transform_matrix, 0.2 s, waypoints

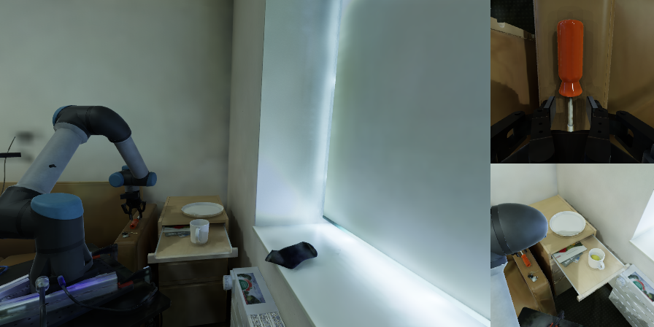R 486 476 25, 6 -6 -100, -76 65 -9, 39. Camera -222 -850 523, 79 60 -13, 61 -79 2
matrix: -0.651 -0.757 0.060 0.486 -0.759 0.648 -0.064 0.476 0.010 -0.087 -0.996 0.025; gripper: 0.039

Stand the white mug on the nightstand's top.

matrix: -0.626 -0.777 0.061 0.490 -0.779 0.624 -0.061 0.459 0.009 -0.086 -0.996 0.075
